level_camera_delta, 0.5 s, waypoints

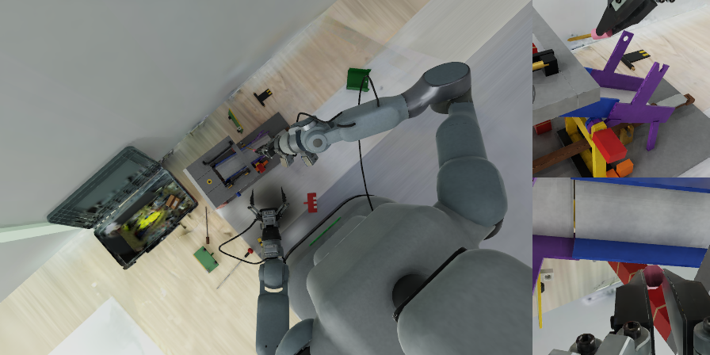R -31 1055 164, -63 78 -2, -56 -47 -69, 10. L 4 1010 24, -8 27 96, 99 -5 10, 100. Camera 1283, 0 100 6, 100 0 0

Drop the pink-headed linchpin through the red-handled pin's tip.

R475509521457548476490 L484508542491495549499
